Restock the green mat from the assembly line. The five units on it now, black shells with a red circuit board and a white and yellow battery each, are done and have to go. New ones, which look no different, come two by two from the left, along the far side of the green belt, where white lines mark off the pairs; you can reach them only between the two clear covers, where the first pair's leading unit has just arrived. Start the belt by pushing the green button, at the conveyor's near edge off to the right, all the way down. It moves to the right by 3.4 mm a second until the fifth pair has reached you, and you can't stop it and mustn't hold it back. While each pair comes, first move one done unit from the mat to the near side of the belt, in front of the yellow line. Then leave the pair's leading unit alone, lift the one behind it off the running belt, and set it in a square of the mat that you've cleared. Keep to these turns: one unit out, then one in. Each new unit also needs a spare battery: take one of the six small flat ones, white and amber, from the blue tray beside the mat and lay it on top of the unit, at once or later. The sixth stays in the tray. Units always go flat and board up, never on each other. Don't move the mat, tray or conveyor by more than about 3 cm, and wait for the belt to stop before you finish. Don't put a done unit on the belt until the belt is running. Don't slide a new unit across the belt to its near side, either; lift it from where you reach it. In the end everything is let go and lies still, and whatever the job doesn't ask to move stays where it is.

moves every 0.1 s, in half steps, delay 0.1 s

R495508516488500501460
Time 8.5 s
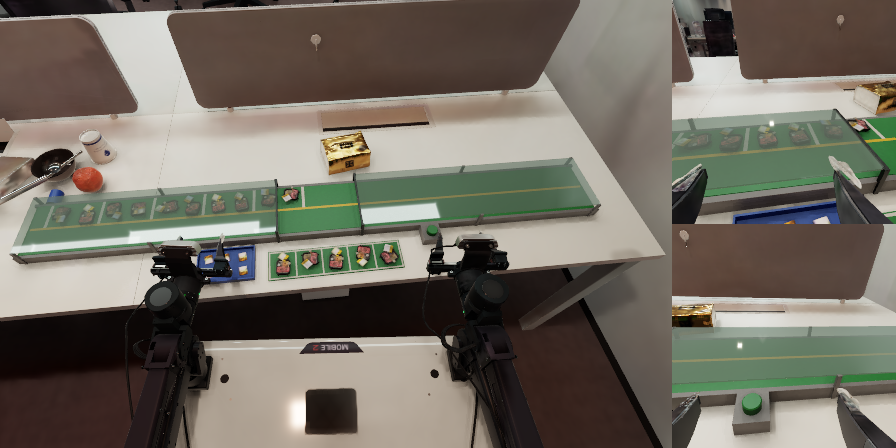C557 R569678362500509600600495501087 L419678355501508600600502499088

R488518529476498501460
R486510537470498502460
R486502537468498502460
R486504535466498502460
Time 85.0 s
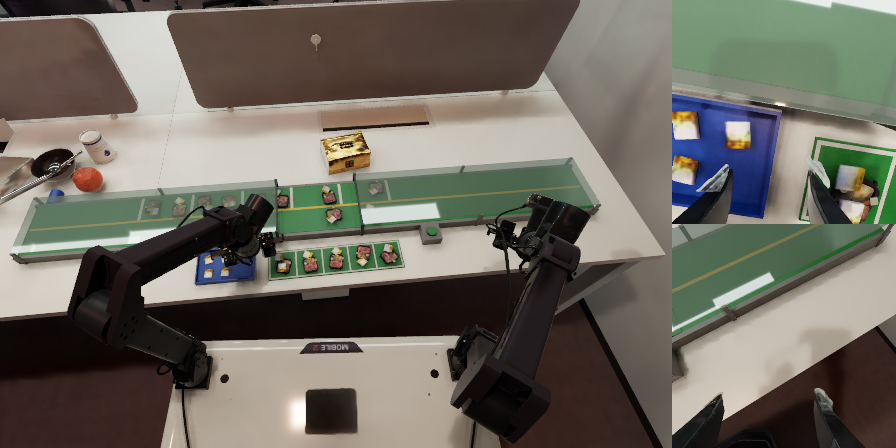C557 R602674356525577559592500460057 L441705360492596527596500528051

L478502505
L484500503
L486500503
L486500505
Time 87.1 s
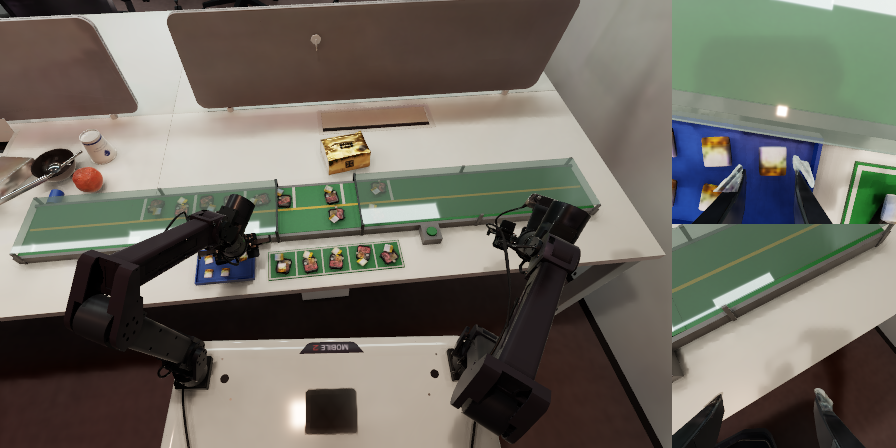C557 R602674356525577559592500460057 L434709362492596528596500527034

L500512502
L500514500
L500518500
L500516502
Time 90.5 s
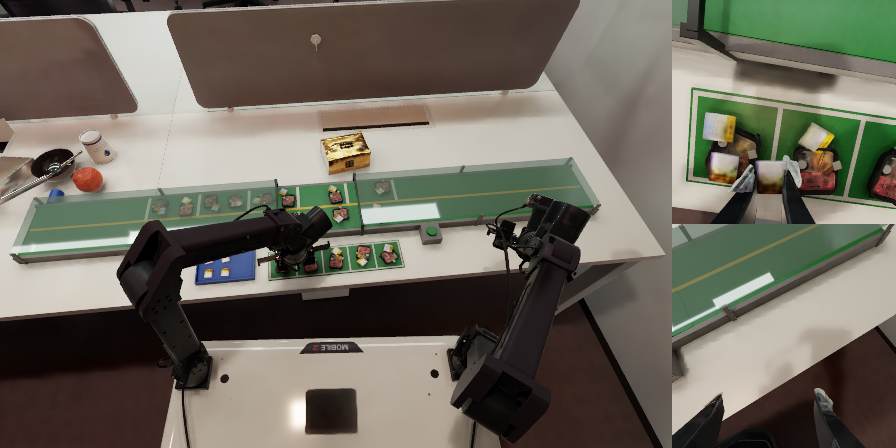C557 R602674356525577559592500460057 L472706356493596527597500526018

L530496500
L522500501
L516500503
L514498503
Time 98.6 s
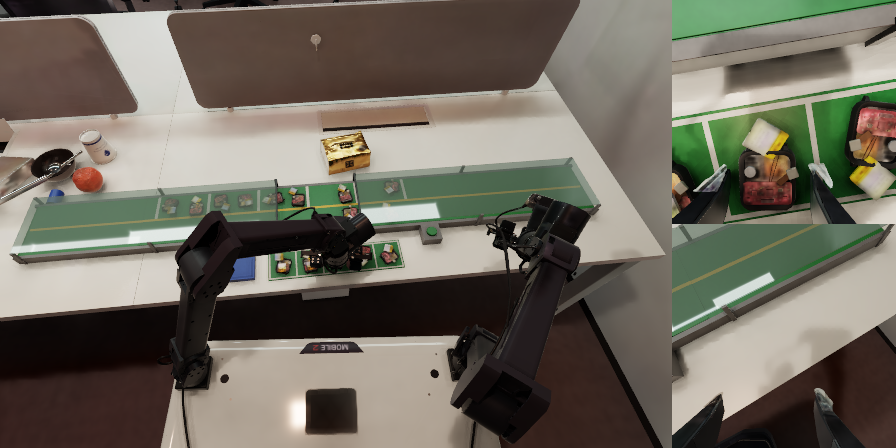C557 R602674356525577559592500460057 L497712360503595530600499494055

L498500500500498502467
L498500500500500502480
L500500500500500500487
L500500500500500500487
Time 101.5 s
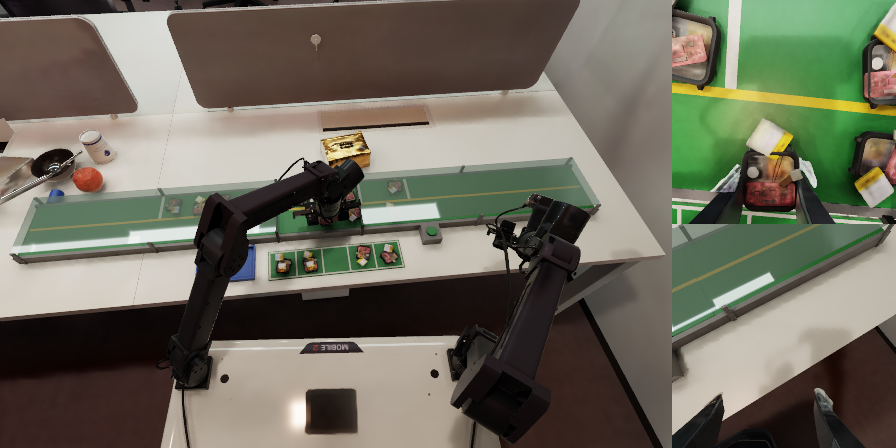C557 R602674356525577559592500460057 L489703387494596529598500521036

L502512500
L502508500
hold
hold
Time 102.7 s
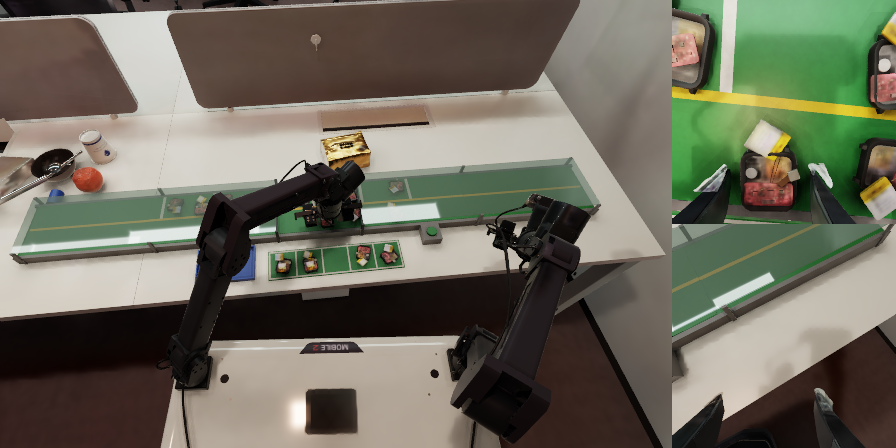C557 R602674356525577559592500460057 L490705388494596529598500521054

hold
hold
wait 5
L496482502500504500500
L492462504500506500500
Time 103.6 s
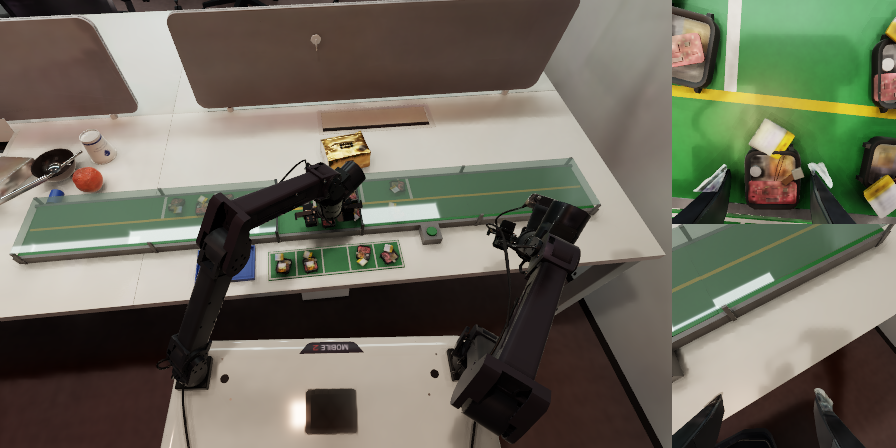C557 R602674356525577559592500460057 L490705388494596529598500521054

L481460511502522500500
L473464519502534500500
L473476523502542500500
L475488523502546500500
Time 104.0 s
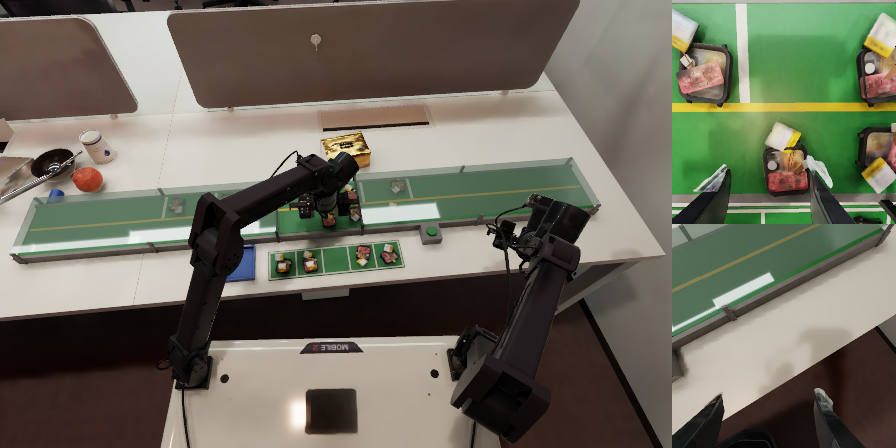C557 R602674356525577559592500460057 L487699390498596529600500507054

L477492519502546500500
L481490519502546500500
L481490519502546498500
L481492519502548498500
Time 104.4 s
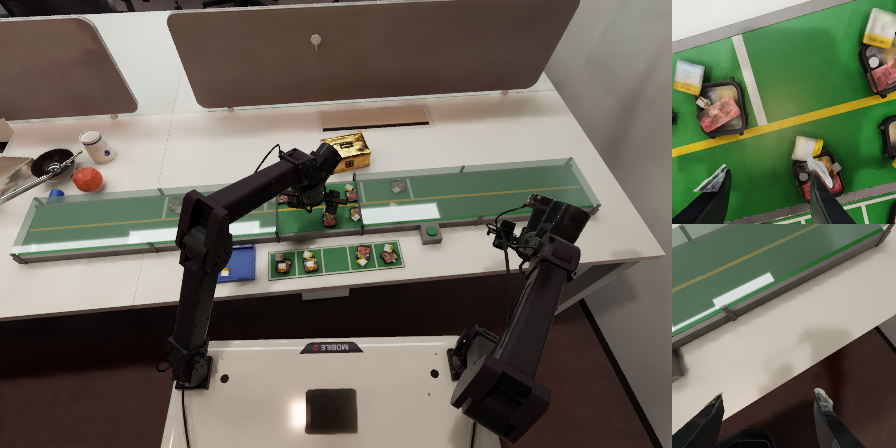C557 R602674356525577559592500460057 L482699393505596528598501481054

L483494519502548498500
L483494517504546500500
L483494517504546500500
L483492517502548498500
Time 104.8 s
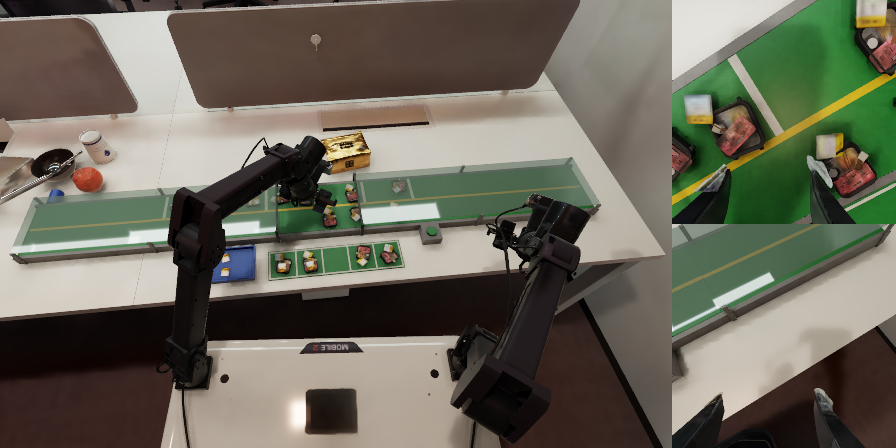C557 R602674356525577559592500460057 L477699396513596525587501452054

L483492517502548498500
L481494517502546498500
L479500515500546500500
L479500515500548500500
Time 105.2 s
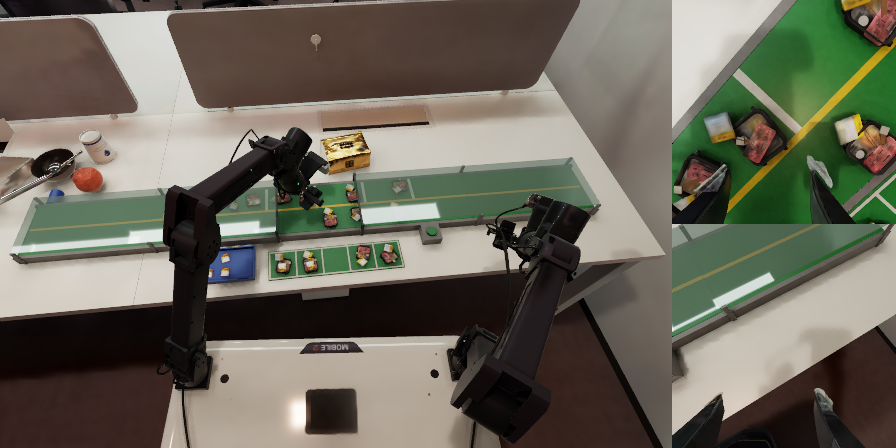C557 R602674356525577559592500460057 L474698400519596522574501432054

L479500515500548500500
L479500513500546498500
L488500507500532498500
L492498506500526498500
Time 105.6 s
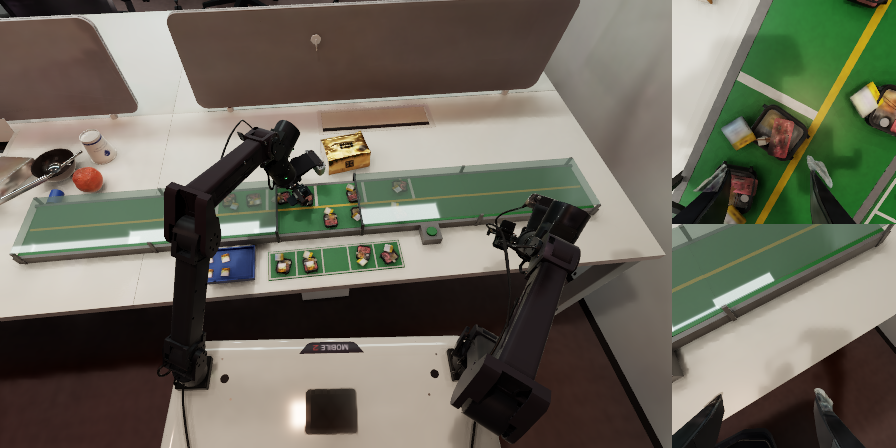C557 R602674356525577559592500460057 L469698403524596516554501416054

L494498506500522498500
L492498506500522496500
L492500506500518498500
L490500507500516498500
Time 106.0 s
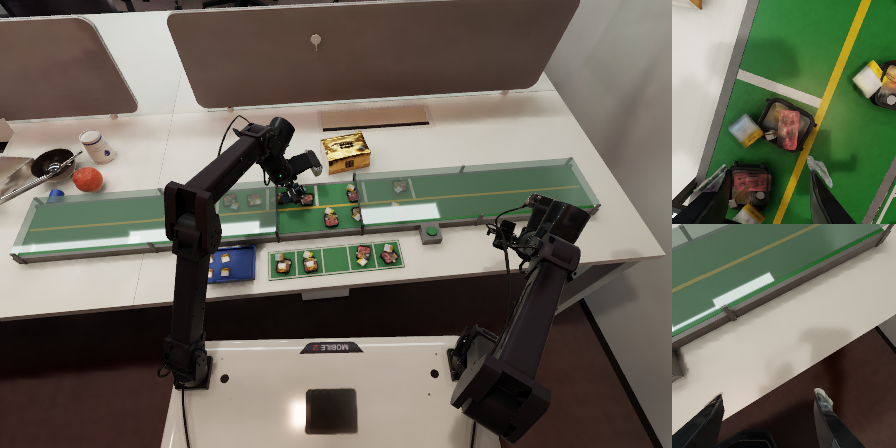C557 R602674356525577559592500460057 L467698404525596513541501409054

L490500507498516498500
L494498504498516496500
L498498500498510496500
L502498498500504496500
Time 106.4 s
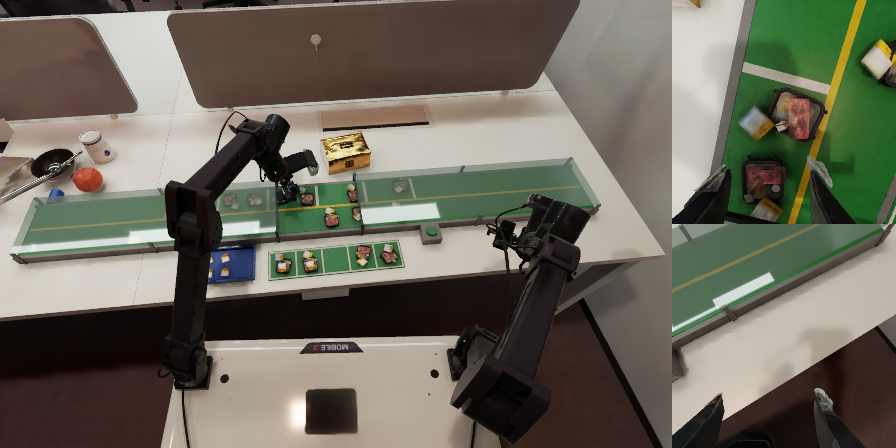C557 R602674356525577559592500460057 L465698406526596511535501406054

L504498500
L504498500
L504496500
L504496500
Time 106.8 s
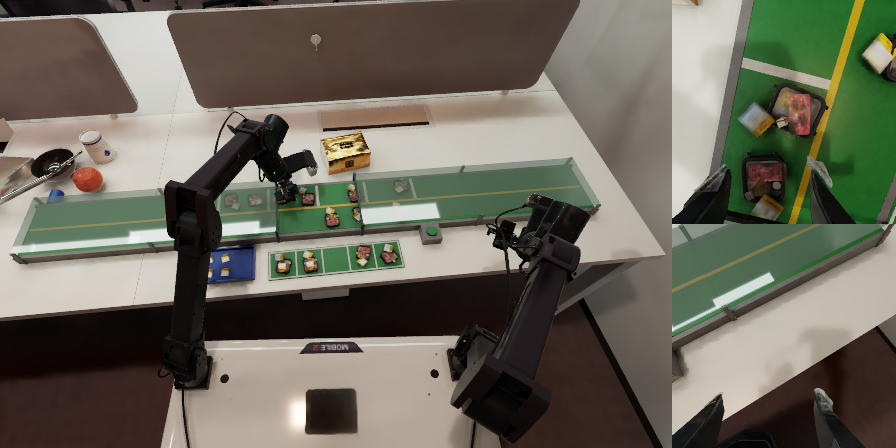C557 R602674356525577559592500460057 L465698406526596510534501406054

hold
hold
hold
hold
hold
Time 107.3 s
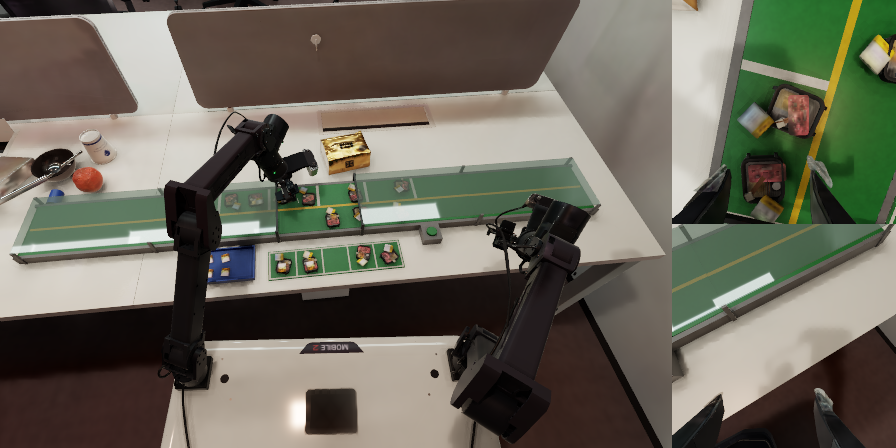C557 R602674356525577559592500460057 L465698406528596511534501406054

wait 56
L504512502498498500500
L508522504500496500500
L508526506500494500500
L508526506498494500500
L506518506
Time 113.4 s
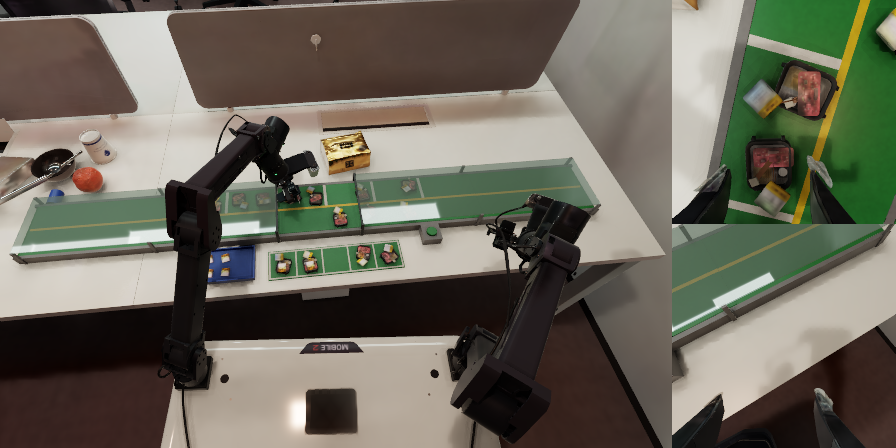C557 R602674356525577559592500460057 L466700406528595512536501407055

L504522502
L504520502
L502524500
L502526500
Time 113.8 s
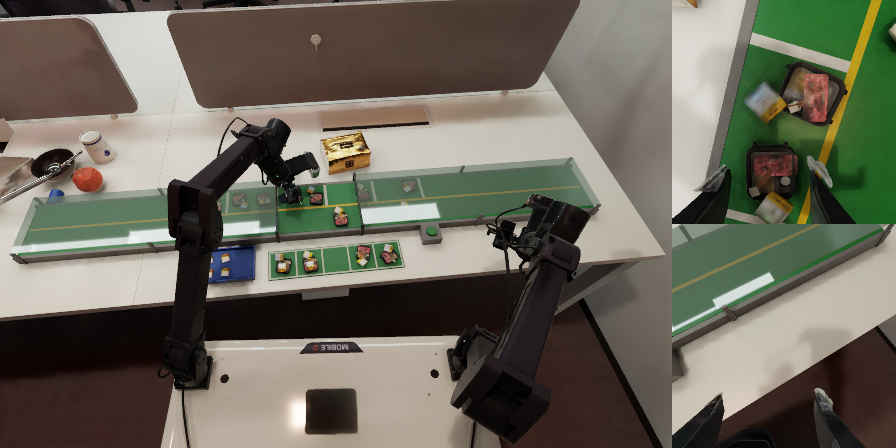C557 R602674356525577559592500460057 L467703407528595512537501407055

L502520500
L502512502
L500510500
L500510500
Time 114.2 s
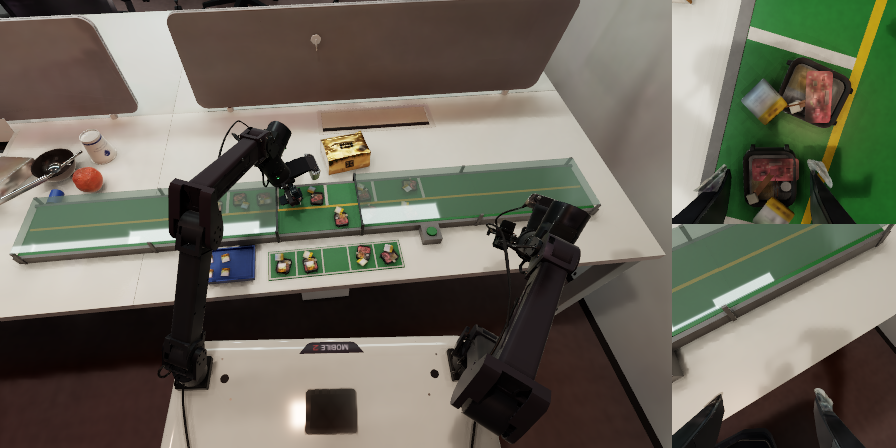C557 R602674356525577559592500460057 L467704407528595512537501407055

L502510500
L502508500
L500506500
hold
hold
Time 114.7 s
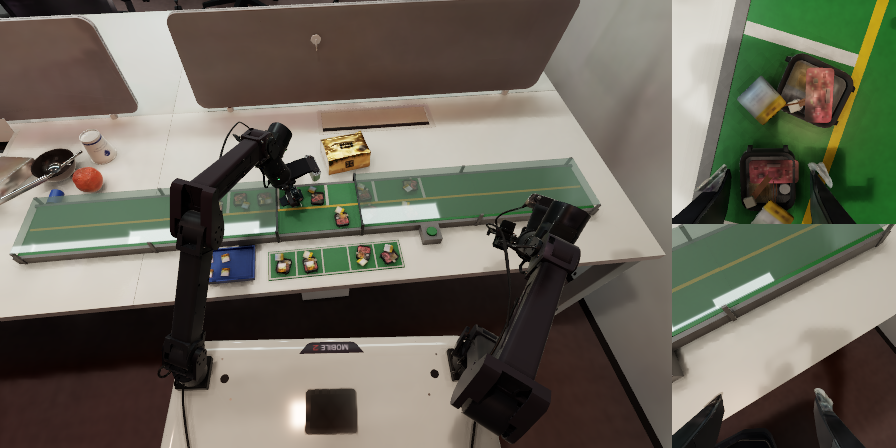C557 R602674356525577559592500460057 L467705407528595511537500407055

L500500502500498500468
L502500502500498500468
L502500502500500500480
L502500500500500500486
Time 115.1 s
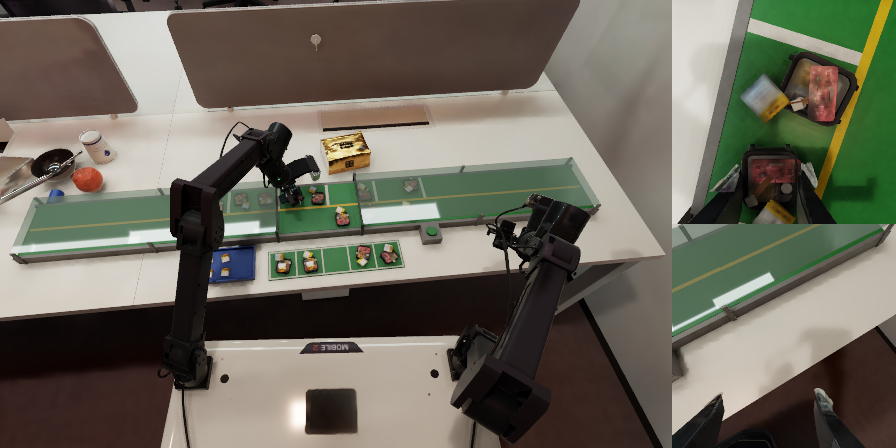C557 R602674356525577559592500460057 L467705407528595511538500407037

L502500498500500500486
L502500498500500500486
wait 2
L507482490
L511464483500498500490
L526464459500492500490
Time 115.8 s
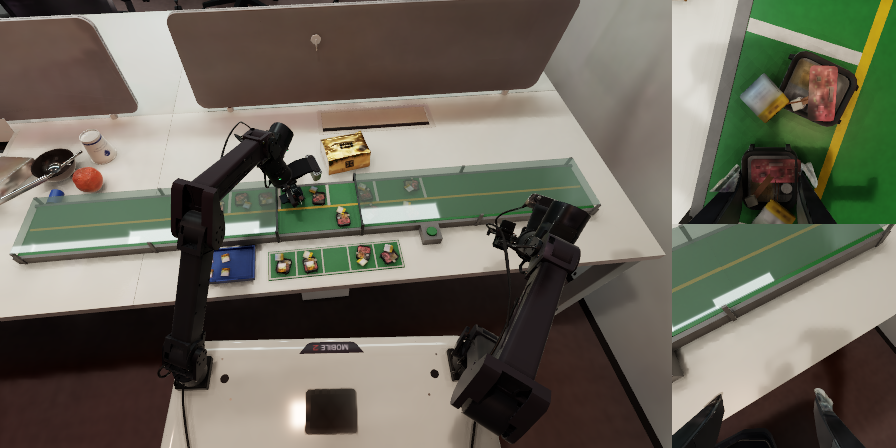C557 R602674356525577559592500460057 L468704406527596511538500408037

L537470446500486500490
L545486440500480498490
L545494442502478498490
L541494446502474498490
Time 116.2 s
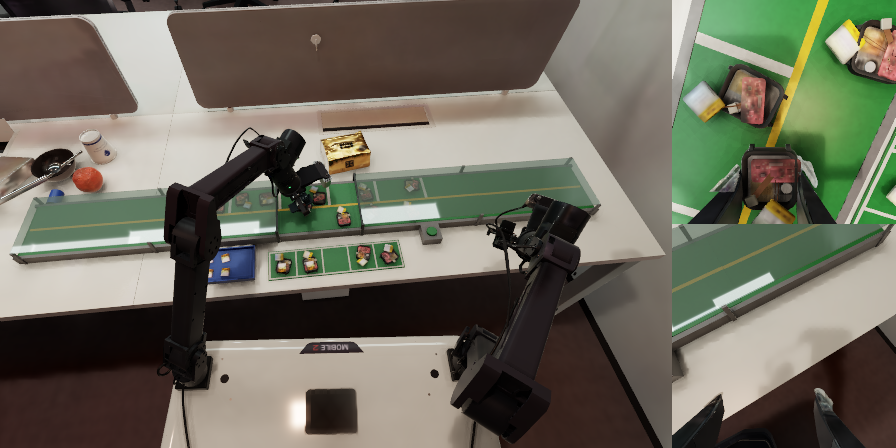C557 R602674356525577559592500460057 L475701395526596512545499411037

L543494448504474498490
L543494446502472498490
L543496446502472498490
L543494446502472498490
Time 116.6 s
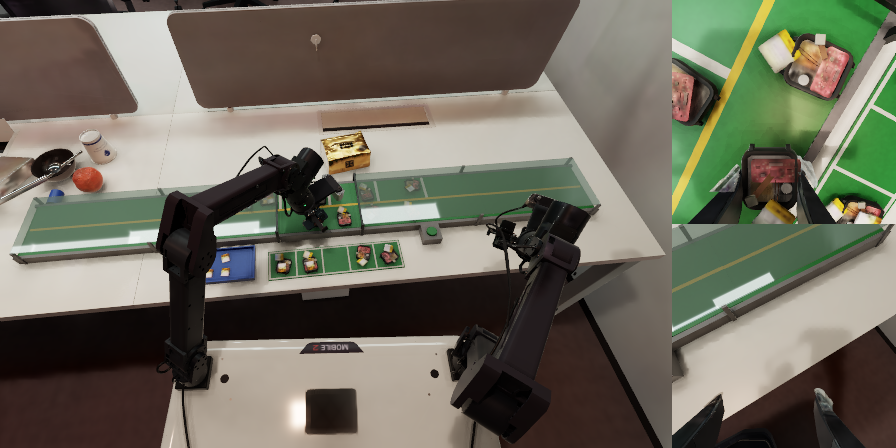C557 R602674356525577559592500460057 L483701383523596516558499418037

L541496446502470498490
L541496444502472496490
L541498446502472498490
L526498471502482498490
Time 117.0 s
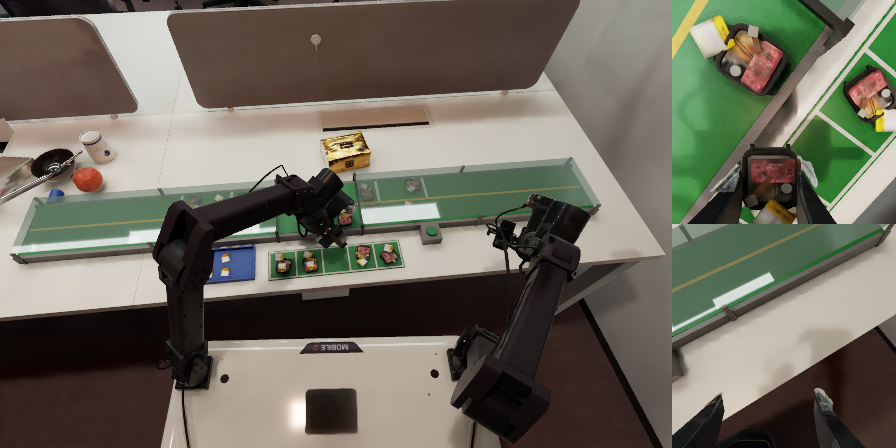C557 R602674356525577559592500460057 L491701371521596519570499428037

L519508477502484498490
L517516477502484498490
L521516473502486500490
L517518485502490498490
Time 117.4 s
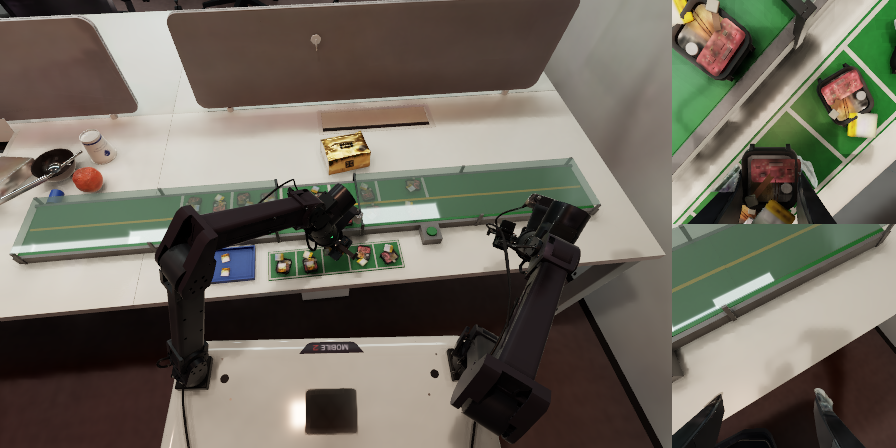C557 R602674356525577559592500460057 L496704365519596521576499435037

L504522498504492500490
L500524502504494500490
L502520502
L504514502
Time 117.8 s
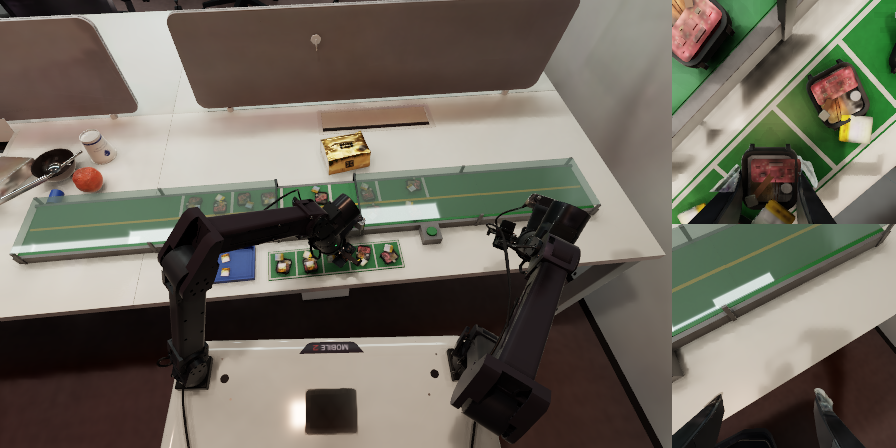C557 R602674356525577559592500460057 L497708363519596523578499438037

L502514502
L500516502
L500518504
L500514504
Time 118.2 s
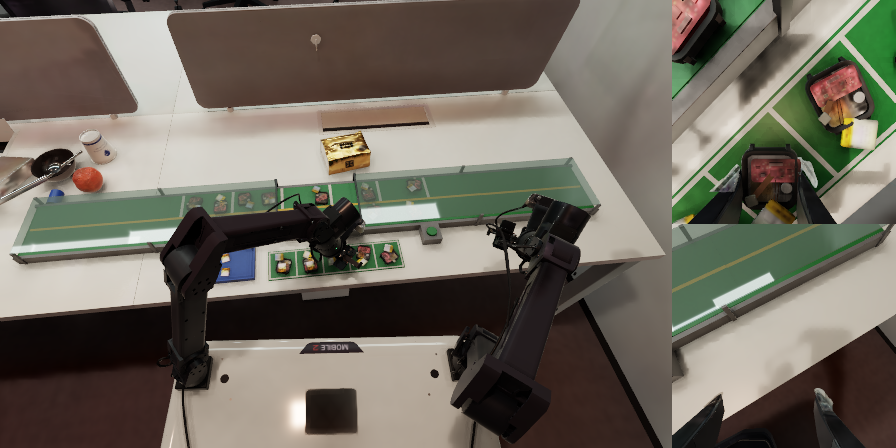C557 R602674356525577559592500460057 L498710363519595523578499438037

L500508504
L498504504
L498502504
L498502504
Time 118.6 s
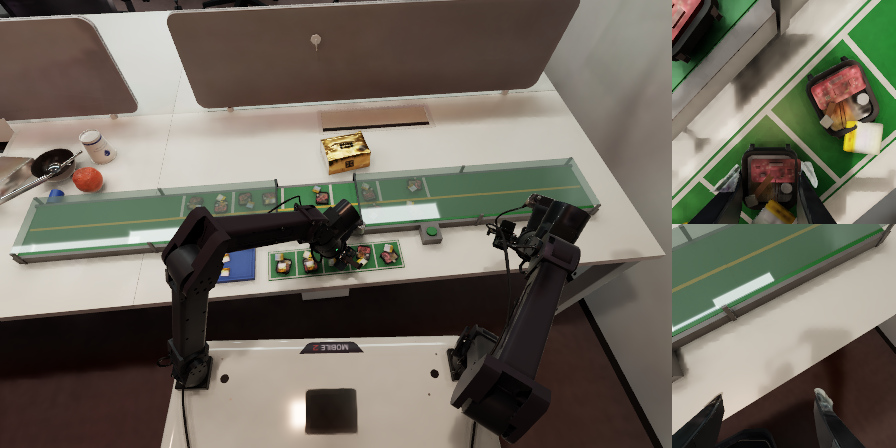C557 R602674356525577559592500460057 L498711363519595523578499438037

L498502504
L498502504
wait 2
L500502500500498500516
L500500500500498500516
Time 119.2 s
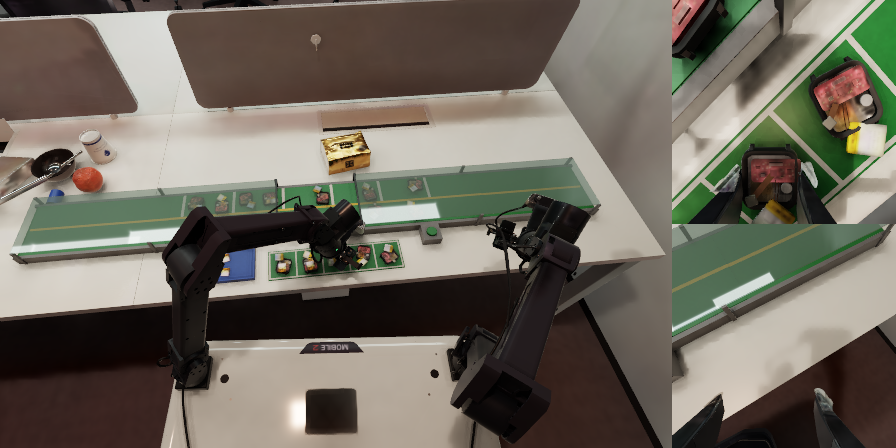C557 R602674356525577559592500460057 L498712363519595524579500438040

L500500500500498500511
hold
hold
hold
